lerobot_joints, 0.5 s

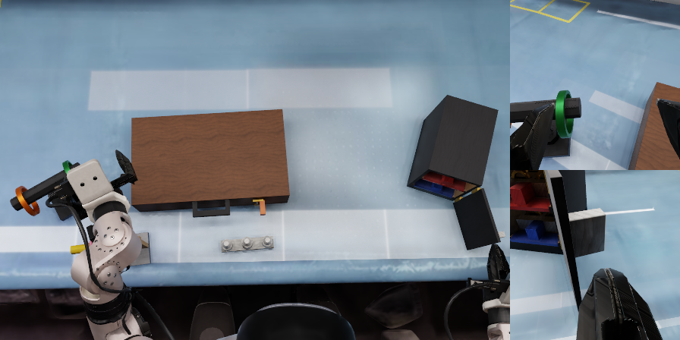R joints 34 -51 -5 16 64 -30 23, 188 -397 65, 96 -14 -25, -14 -99 0, 0. L joints -19 33 27 -31 -74 69 62, 319 301 156, 78 42 -47, 47 -88 0, 83. Camera 98 33 940, 27 0 -96, 0 -100 0
{"right_j1.pos": 33.6, "right_j2.pos": -51.1, "right_j3.pos": -4.7, "right_j4.pos": 16.2, "right_j5.pos": 64.2, "right_j6.pos": -29.6, "right_j7.pos": 22.8, "right_grip.pos": 0, "left_j1.pos": -19.0, "left_j2.pos": 32.8, "left_j3.pos": 27.1, "left_j4.pos": -31.1, "left_j5.pos": -73.5, "left_j6.pos": 69.3, "left_j7.pos": 62.2, "left_grip.pos": 100}

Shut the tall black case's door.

{"right_j1.pos": 32.4, "right_j2.pos": -51.2, "right_j3.pos": -4.5, "right_j4.pos": 18.6, "right_j5.pos": 64.6, "right_j6.pos": -28.9, "right_j7.pos": 23.9, "right_grip.pos": 0, "left_j1.pos": -19.0, "left_j2.pos": 32.8, "left_j3.pos": 27.1, "left_j4.pos": -31.1, "left_j5.pos": -73.5, "left_j6.pos": 69.3, "left_j7.pos": 62.2, "left_grip.pos": 100}
